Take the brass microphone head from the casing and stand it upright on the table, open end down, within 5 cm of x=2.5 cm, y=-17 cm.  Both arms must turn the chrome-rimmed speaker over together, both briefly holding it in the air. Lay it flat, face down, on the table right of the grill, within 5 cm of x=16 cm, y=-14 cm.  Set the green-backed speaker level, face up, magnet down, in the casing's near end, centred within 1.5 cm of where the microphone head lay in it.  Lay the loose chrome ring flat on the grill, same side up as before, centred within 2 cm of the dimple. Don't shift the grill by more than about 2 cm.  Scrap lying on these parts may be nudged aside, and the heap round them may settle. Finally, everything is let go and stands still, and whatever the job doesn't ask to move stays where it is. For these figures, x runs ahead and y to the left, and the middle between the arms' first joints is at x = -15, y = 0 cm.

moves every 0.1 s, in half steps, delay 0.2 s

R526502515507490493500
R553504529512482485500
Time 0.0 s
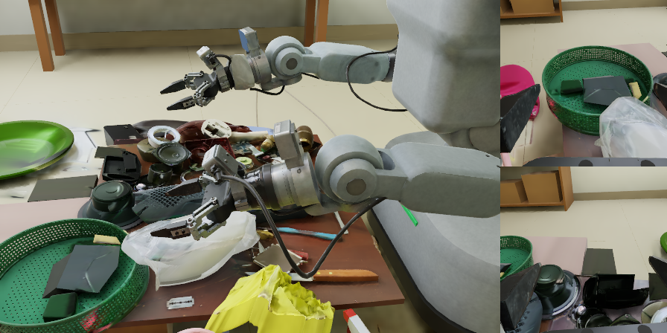C530 R446605503407526473472501596102e604599546 L460611406405531505504496600102e622600404

R544498534511486489500
R543494528511484491500e513458583
R556502532514480484500e513444603
R544500532513486489500
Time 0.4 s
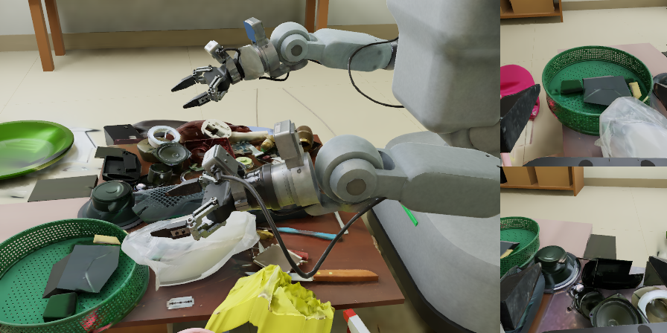C530 R455606507413535465462498592102e607594556 L460611406405531505504496600102e622600404

R545498527511486489500
R560504532512480485500
R542500532513486491500e504432580
R543502530513486489500e501422582
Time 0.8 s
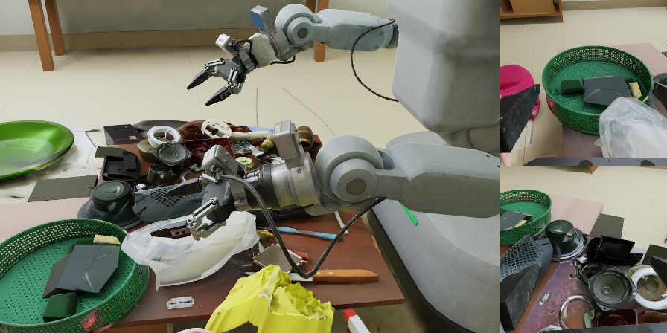C530 R465606513423547458450495586102e609584572 L460611406405531505504496600102e622600404

R559504530514478484500
R545502529513484489500
R544502532513486489500
R558504532512480483500e499400564
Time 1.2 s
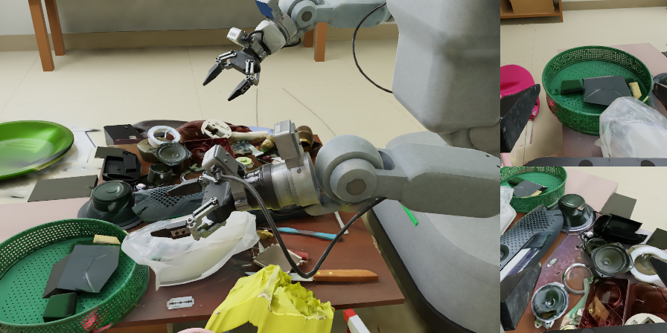C530 R475607519433558453439492579102e610569588 L460611406405531505504496600102e622600404

R541500530511486489500e492404559
R544504532513484489500
R560506532514480484500
R542502532513486489500
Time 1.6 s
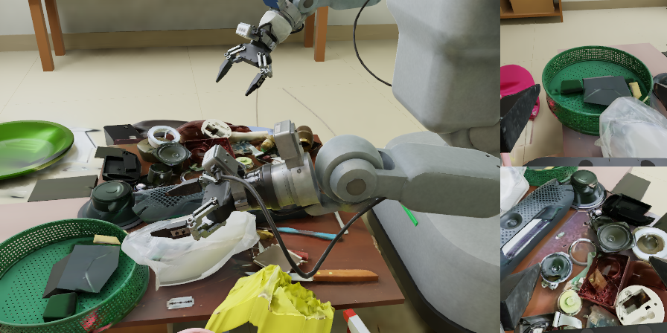C530 R485607524445567451429493570102e610553598 L460611406405531505504496600102e622600404

R541504528511486489500e496434523
R547504529511484487500e495430525
R543504530513486487500
R522502520507492493500
